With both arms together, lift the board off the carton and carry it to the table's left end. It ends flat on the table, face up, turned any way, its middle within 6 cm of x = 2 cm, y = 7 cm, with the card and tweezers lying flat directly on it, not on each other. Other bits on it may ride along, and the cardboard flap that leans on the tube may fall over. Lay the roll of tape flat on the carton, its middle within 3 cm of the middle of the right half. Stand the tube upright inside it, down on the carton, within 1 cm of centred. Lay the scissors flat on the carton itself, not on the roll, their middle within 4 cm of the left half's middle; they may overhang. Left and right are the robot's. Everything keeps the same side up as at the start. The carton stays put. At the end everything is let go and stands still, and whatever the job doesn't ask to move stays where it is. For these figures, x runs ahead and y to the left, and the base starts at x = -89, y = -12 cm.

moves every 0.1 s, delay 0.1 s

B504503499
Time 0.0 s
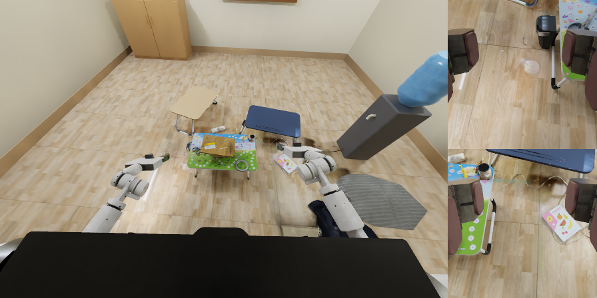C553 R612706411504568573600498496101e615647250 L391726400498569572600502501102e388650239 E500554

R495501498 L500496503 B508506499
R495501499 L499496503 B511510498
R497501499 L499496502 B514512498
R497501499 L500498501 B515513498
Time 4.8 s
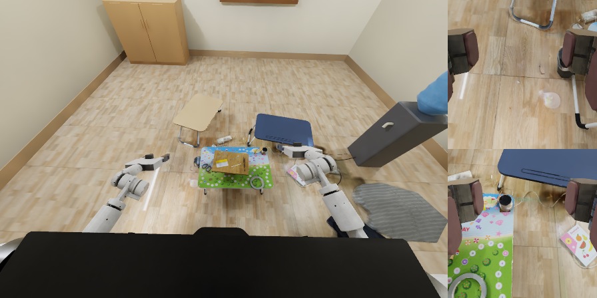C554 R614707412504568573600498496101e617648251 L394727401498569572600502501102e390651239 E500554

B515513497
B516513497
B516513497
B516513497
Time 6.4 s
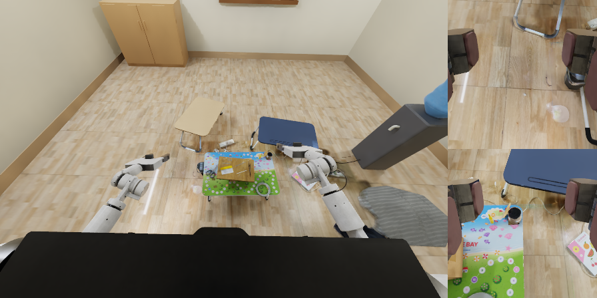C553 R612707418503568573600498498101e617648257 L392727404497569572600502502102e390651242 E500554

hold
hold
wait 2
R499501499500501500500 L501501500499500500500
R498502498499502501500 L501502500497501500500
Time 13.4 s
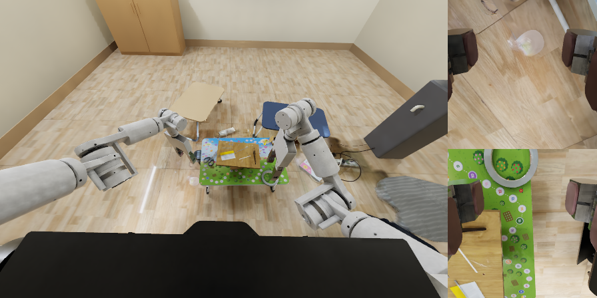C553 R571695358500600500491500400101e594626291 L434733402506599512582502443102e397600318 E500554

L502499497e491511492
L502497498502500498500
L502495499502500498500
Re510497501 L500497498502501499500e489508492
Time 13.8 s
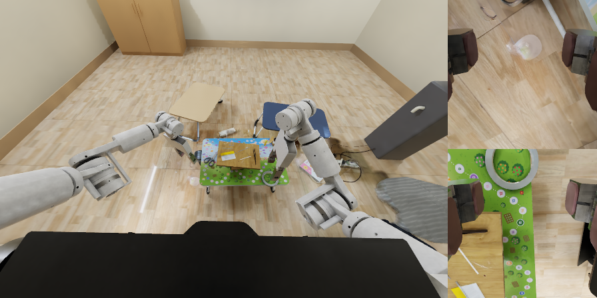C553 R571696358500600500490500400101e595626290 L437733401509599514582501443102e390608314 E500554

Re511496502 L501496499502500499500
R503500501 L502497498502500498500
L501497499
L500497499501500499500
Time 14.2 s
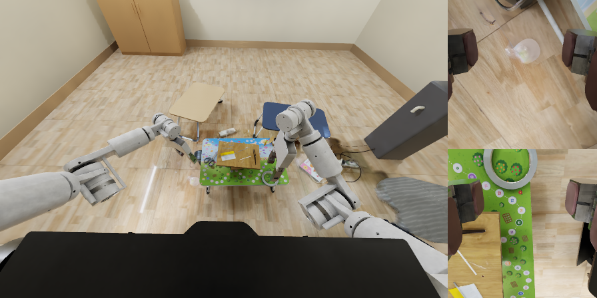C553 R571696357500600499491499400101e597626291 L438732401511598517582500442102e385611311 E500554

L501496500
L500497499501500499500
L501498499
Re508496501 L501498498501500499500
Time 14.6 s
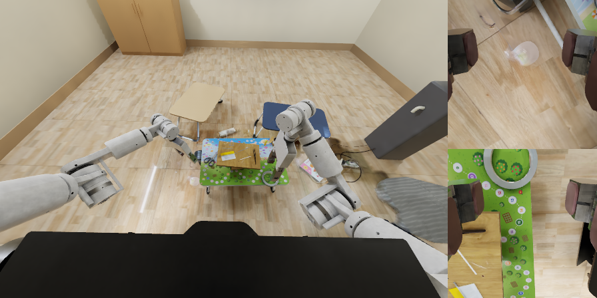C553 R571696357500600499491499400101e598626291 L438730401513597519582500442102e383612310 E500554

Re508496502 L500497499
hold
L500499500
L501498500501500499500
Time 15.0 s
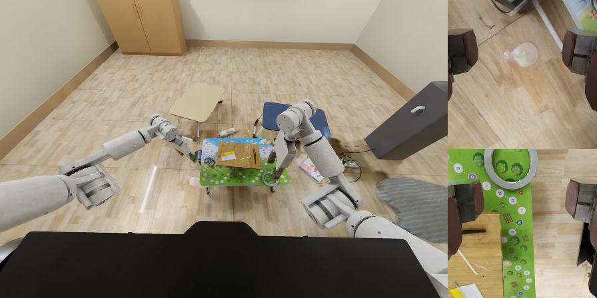C553 R571696357500600499490500400101e599625291 L439730401514597519582500442102e382614309 E500554

L501498499e497505493
L500498499
L501498499501500499500
L501497500
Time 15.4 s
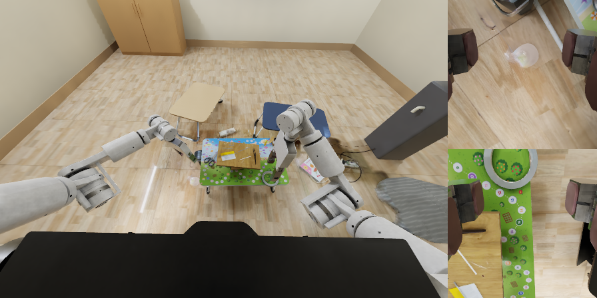C553 R571696357500600499491499400101e600625291 L439729401515597521582500443102e381615308 E500554

Re506497501 L500498499501500499500
Re507496501 L501498500
hold
hold
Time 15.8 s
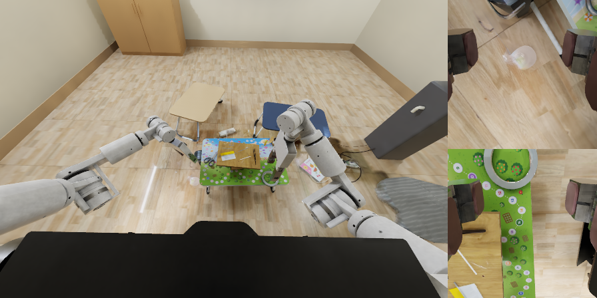C553 R571696357500600499491499400101e601625292 L439728400516596522582499442102e379617306 E500554

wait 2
L499502500501500500500e498503497
L496507502504499500500e494510489
L493514503507497500500e490519480
L493519501510497499500e486525470
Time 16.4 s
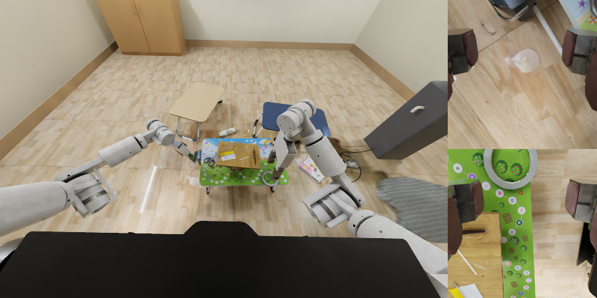C553 R571696357500600499491499400101e601625292 L438730402516595526583502444102e377620303 E500554

L496519498512497498500e482530461
L500515492513498497500e480531453
L508508485514500495500e478529446
L516499476514501493500e476526441
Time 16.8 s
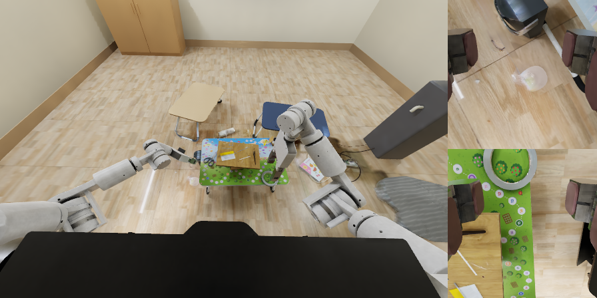C553 R571696357500600499491499400101e601625292 L438735402519587545585509448102e369631286 E500554

L523490468514502491500e476521438
L529482461513503490500e476515439
L532476456511504490500e479509444
L532472456509505490500e482504450
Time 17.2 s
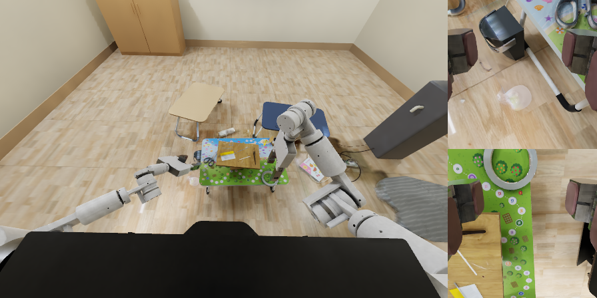C553 R571696357500600499491499400101e601625292 L450726388533571562585507447102e358639260 E500554

L528473459506505491500e485501458
L522479467504504494500e489499470
L513486480503502496500e494499483
L505496491e497499493
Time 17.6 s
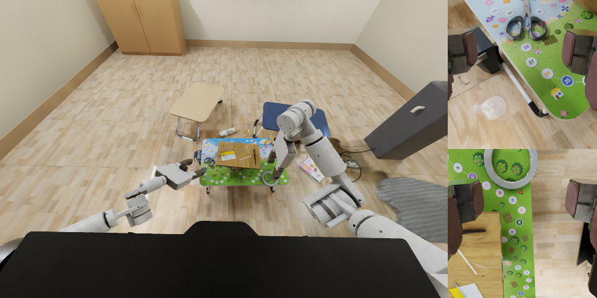C554 R571696357500600499491499400101e601625292 L459717375544562565582502443102e353640247 E500554

L501500498
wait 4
L500500501
L501501502
L503502505
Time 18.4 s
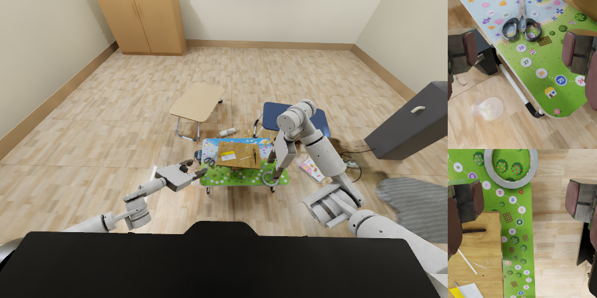C554 R571696357500600499491499400101e601625292 L460717375544562565582502443102e352640246 E500554

L505504507
L507505509500501500500e503499514
L507505510e502499516
L506505511
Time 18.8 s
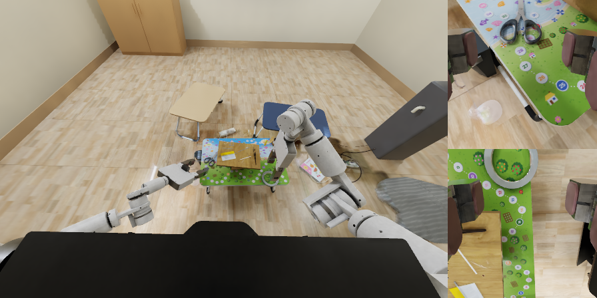C553 R571696357500600499491499400101e601625292 L462719377545562565582502442102e354640249 E500554

L507505511500501501500
L508505511
L507504511500501500500
L507505511
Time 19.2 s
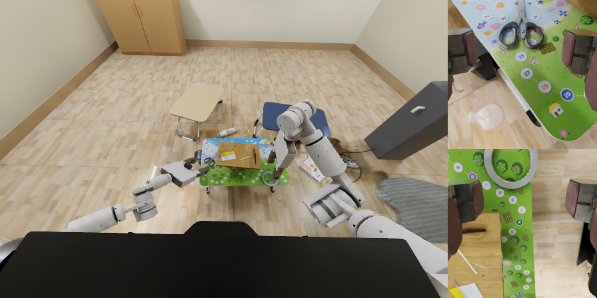C553 R571696357500600499491499400101e601625292 L465722382545562564581502442102e357640255 E500554

L506505511500501500500
L507505511
L507505511500501500500
L508505511
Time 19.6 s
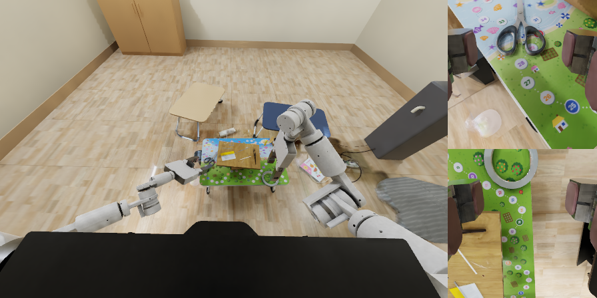C553 R571696357500600499491499400101e601625292 L468724386546562564581501441102e359641259 E500554

L506505510500501501500e512502506
L504502506e509502501
L505502506
L505504507500501500500
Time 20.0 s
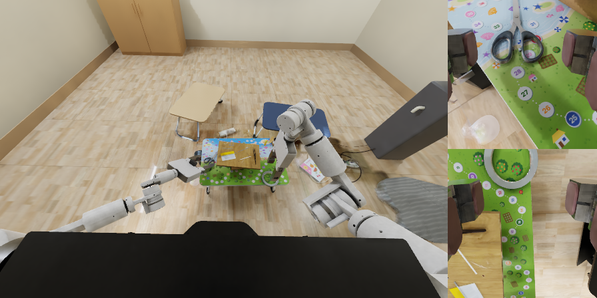C553 R571696357500600499491499400101e601625292 L471726389546563563580502440102e363641261 E500554

L504503507
L503502507
L504503506
L504503505
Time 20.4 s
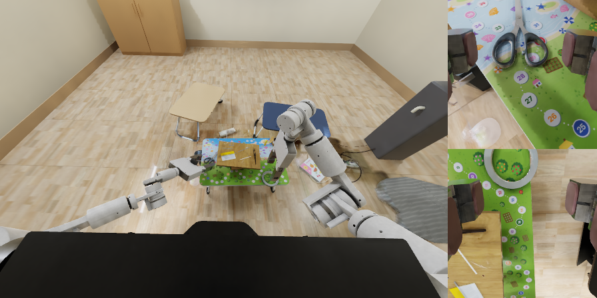C553 R571696357500600499491499400101e601625292 L472728392547563563579502439102e365641264 E500554

L503503504500501500500
L503502504
L502502504e507502499
L502503503e508503497
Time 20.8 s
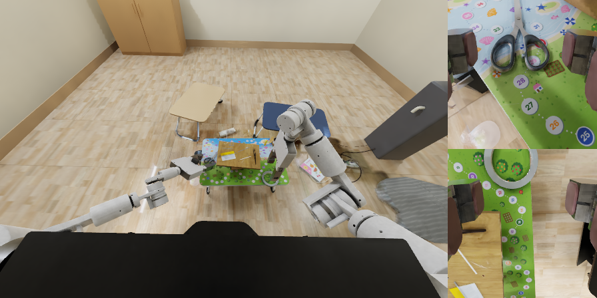C553 R571696357500600499491499400101e601625292 L474728394547562562579502438102e367641265 E500554

L502502504
L501503503
L501502502
L501501501
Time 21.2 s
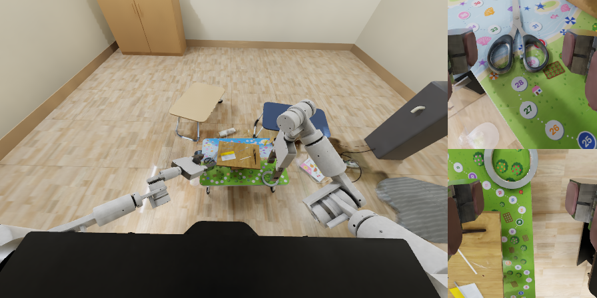C553 R571696357500600499491499400101e601625292 L474730394547563562579501438102e369642265 E500554

L501501502
L501502502
L501502502
hold
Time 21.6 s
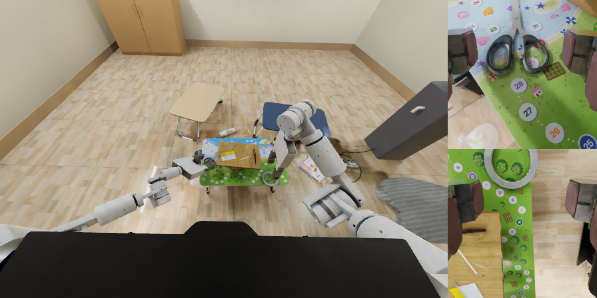C553 R571696357500600499491499400101e601625292 L475731395547563562579501439102e370642266 E500554

L500501501
L501502501
L501502501
L501501502
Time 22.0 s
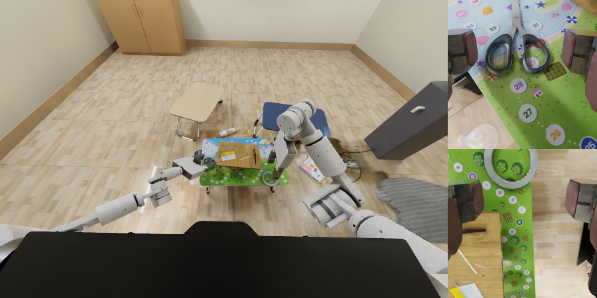C553 R571696357500600499491499400101e601625292 L475732395547563562579501439102e371642266 E500554

L500501502
L500501501
L501502501
L501502501
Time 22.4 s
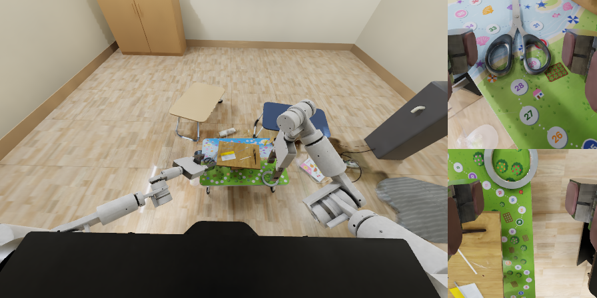C553 R571696357500600499491499400101e601625292 L475732395547563562579501439102e372642266 E500554

hold
hold
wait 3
L501500501
L501501502
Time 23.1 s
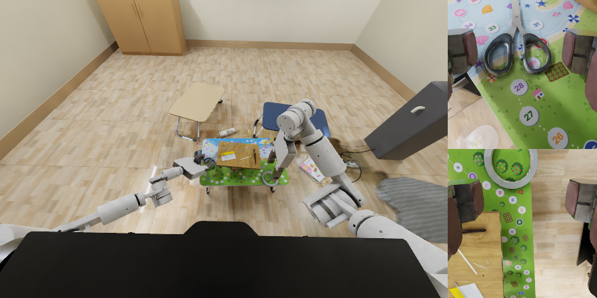C553 R571696357500600499491499400101e601625292 L476733396547563562579501438102e372642266 E500554

hold
L500500502
L500500502
L500500502
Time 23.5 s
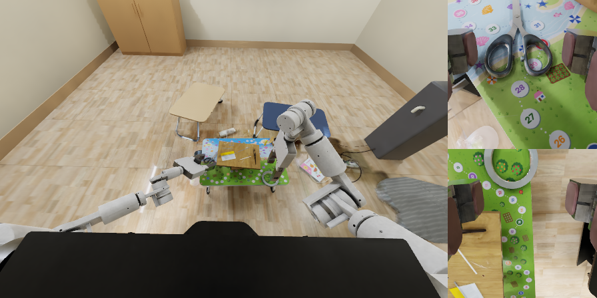C553 R571696357500600499491499400101e601625292 L476733396547563562579502438102e373642267 E500554

L500501501
L501501502
L501501502
L500501501
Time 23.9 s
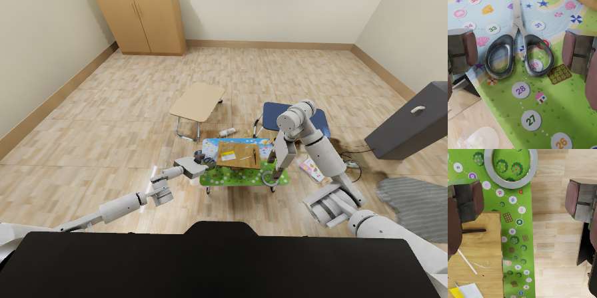C553 R571696357500600499491499400101e601625292 L476734397547563562579502438102e373642267 E500554

L500501501
L501501501
L501501501
L500501501
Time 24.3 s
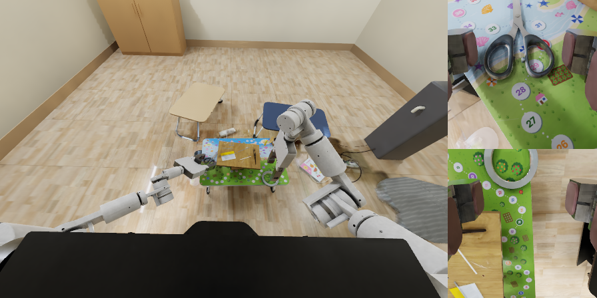C553 R571696357500600499491500400101e601625292 L476734397547563562579501438102e374642267 E500554

L500501501
L501502501
hold
L500501501
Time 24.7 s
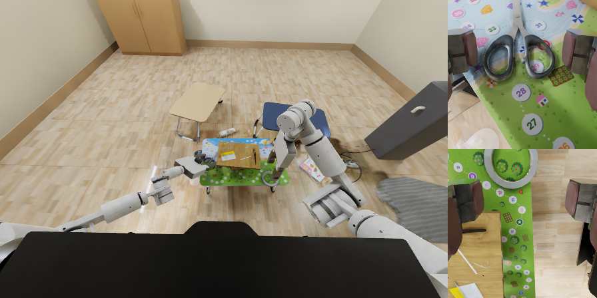C553 R571696357500600499491500400101e601625292 L477734398547563562578502438102e374642268 E500554

L500500500
hold
hold
hold
L500501500
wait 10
L500500500500500500460
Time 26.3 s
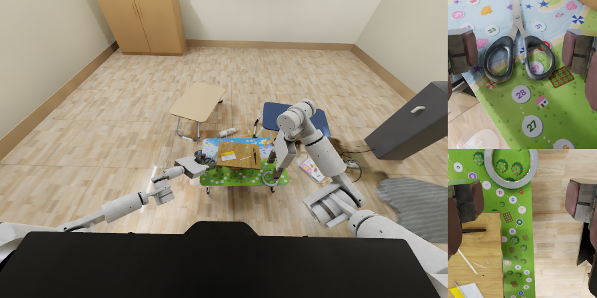C553 R571696357500600499491500400101e601625292 L477734398548562562578502438102e375642268 E500554

L500500500500500500460
L500500500500500500460
L500500500500500500476
L500500500500500500477
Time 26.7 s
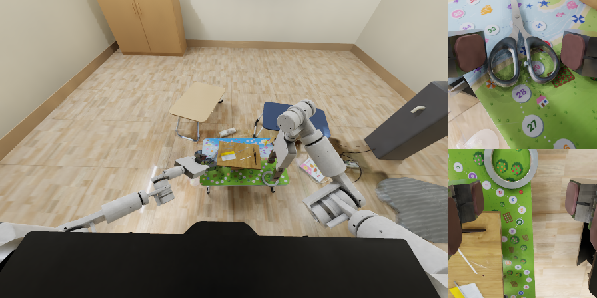C553 R571696357500600499491500400101e601625292 L477735398547562562579502438063e375642268 E500554

L500500500500500500477
hold
L502502502
L502502503
L502501502
L500501501
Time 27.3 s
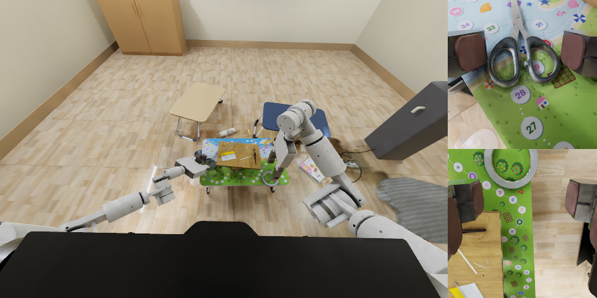C553 R571696357500600499491500400101e601625292 L477736399547563562579501439063e376643268 E500554

hold
L500500501
hold
hold
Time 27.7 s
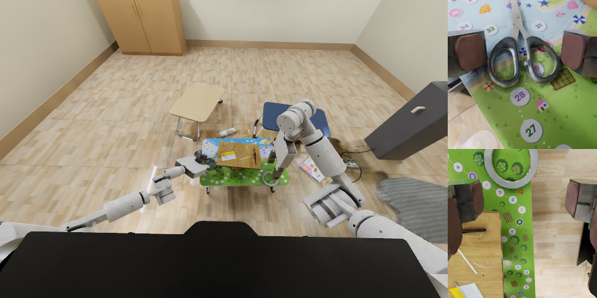C553 R571696357500600499491500400101e601625292 L478736399548562562579501438063e376643268 E500554

hold
L501501501
L501502502
hold
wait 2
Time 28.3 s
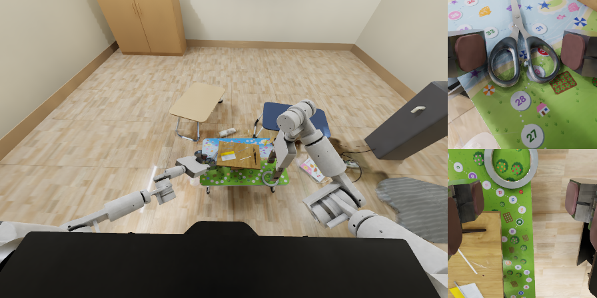C553 R571696357500600499491500400101e601625292 L478736400548562562579501438063e377642269 E500554

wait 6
L499497500
L499495499
L495485497
L491476495
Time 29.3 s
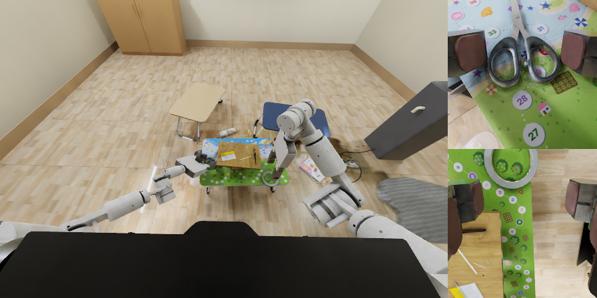C553 R571696357500600499491500400101e601625292 L477733399547562562579502438063e374642269 E500554

L485468493
L482465492
L485473494
L490482495
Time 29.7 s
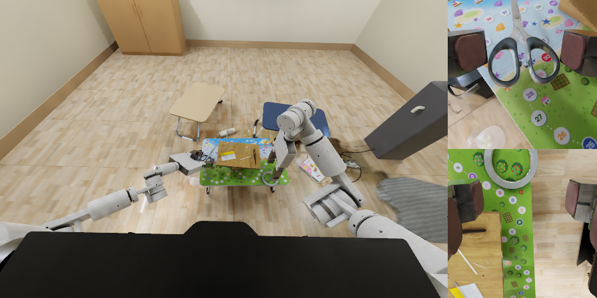C553 R571696357500600499491500400101e601625292 L471722397547562562579502438063e364639269 E500554

L495491497
L499497499
Le503502497
hold
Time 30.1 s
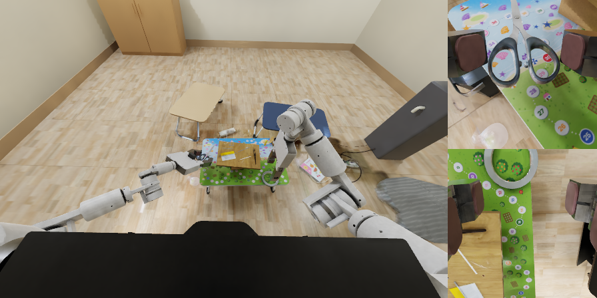C553 R571696357500600499491500400101e601625292 L469719396547562562579502438063e360638269 E500554

hold
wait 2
B506500500
B511499500
B515499500
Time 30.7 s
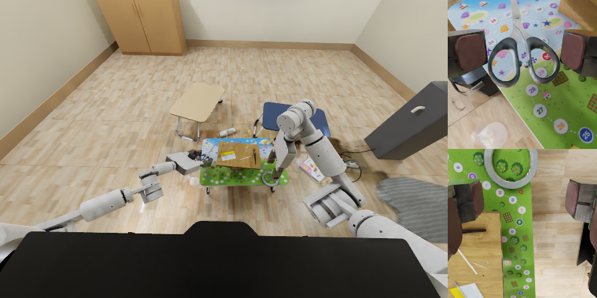C553 R571696358500600499491500400101e601625293 L469719396547562562579502438063e361638269 E500554

B519498500
B520498500
B520497500
B520497500
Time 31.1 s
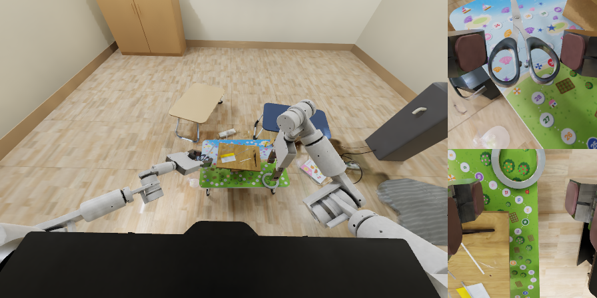C553 R576697357500600499492500400101e607625291 L474720393547562563579502439063e367639264 E500554

B520497500
B520497500
B520497500
B520497500
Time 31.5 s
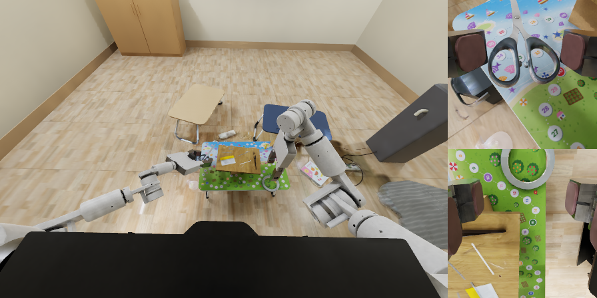C554 R569697359500600499491500400101e600625294 L466720397547562563579502439063e359639268 E500554

B520498500
B520498500
B520498500
B520497500
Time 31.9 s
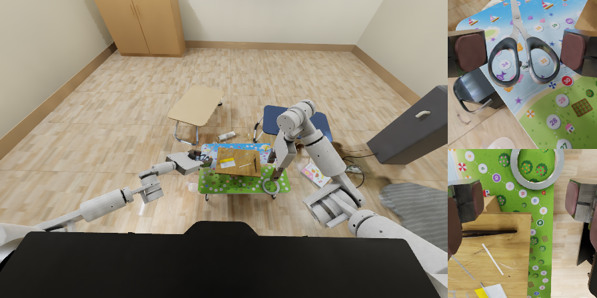C554 R574698357500600499491500400101e604626291 L472720395547562562579502439063e364639266 E500554

B520497500
B520497500
B520497500
B520497500
